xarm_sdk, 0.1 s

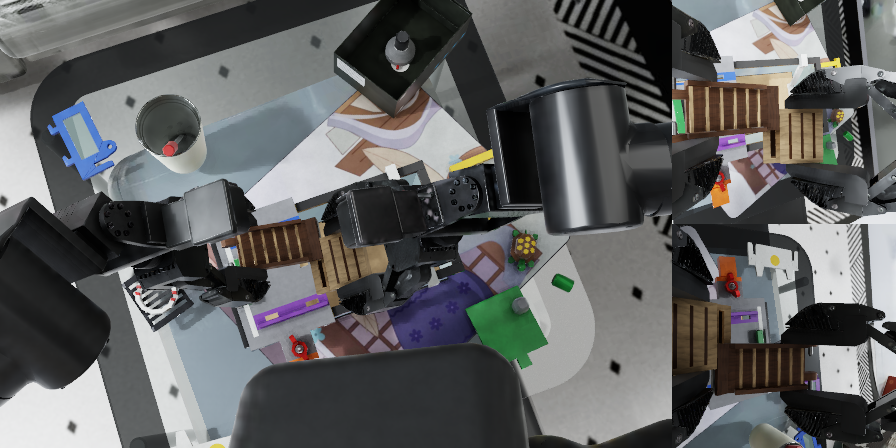R 277 -35 257, 8 61 -79, 99 -12 1, 60. L 319 44 266, -6 -55 -83, -99 13 -1, 48. Camera 130 16 1174, 20 -7 -98, -33 -94 0
right.set_servo_cartesian([277.4, -34.6, 257.0, 179.1, -37.7, 83.7])
right.set_gripper_position(618)
left.set_servo_cartesian([318.8, 44.1, 266.0, -179.5, -33.5, -97.5])
left.set_gripper_position(494)

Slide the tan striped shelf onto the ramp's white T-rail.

right.set_servo_cartesian([289.0, -35.4, 257.2, 178.9, -37.8, 83.8])
right.set_gripper_position(194)
left.set_servo_cartesian([318.7, 44.0, 265.9, -179.5, -33.5, -97.4])
left.set_gripper_position(36)
